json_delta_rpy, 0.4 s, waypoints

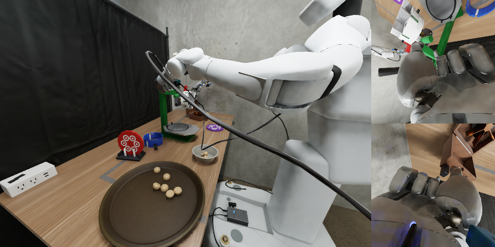R 681 -560 215, 19 21 -96, -90 44 -8, 40, tips -24 -131 245, -19 -181 245, -3 -140 142, 17 -141 135, 35 -148 125. L 610 91 330, -7 -63 -77, 100 -4 -5, 39, tips -62 141 224, -61 190 226, -30 149 127, -9 151 124, 10 157 116. Camera 279 780 407, 33 -88 -34, -94 -35 -1

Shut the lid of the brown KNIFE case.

{"right": {"position": {"x": -26.5, "y": 11.1, "z": -15.7}, "rotation": {"roll": -2.3, "pitch": -4.4, "yaw": 0.0}, "grip": 0.45, "thumb": {"thumb_x": 0.2, "thumb_y": -0.5, "thumb_z": -0.1}, "index": {"index_x": 0.2, "index_y": 0.6, "index_z": -0.1}}, "left": {"position": {"x": -0.1, "y": -0.1, "z": 0.1}, "rotation": {"roll": 0.0, "pitch": 0.0, "yaw": -0.1}, "grip": 0.43, "thumb": {"thumb_x": 0.0, "thumb_y": 0.2, "thumb_z": 0.0}, "index": {"index_x": 0.2, "index_y": -0.6, "index_z": -0.1}}}
